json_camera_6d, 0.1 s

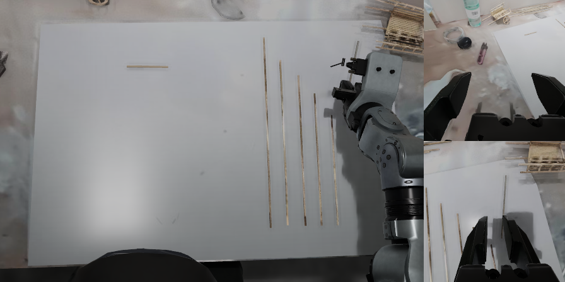R 226 -89 845, -2 -51 86, 97 18 13, 19. L -348 68 626, 24 -67 70, 93 37 3, 82. Camera 848, 12 -14 -98
{"right": {"position": [0.226, -0.089, 0.845], "rotation": [0.224, -0.840, -0.494, 0.974, 0.181, 0.135], "gripper": 0.019}, "left": {"position": [-0.348, 0.068, 0.626], "rotation": [0.281, -0.642, -0.713, 0.928, 0.371, 0.032], "gripper": 0.082}}

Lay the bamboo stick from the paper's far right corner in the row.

{"right": {"position": [0.247, -0.113, 0.860], "rotation": [0.270, -0.843, -0.465, 0.962, 0.259, 0.089], "gripper": 0.019}, "left": {"position": [-0.348, 0.068, 0.626], "rotation": [0.282, -0.642, -0.713, 0.928, 0.371, 0.033], "gripper": 0.082}}
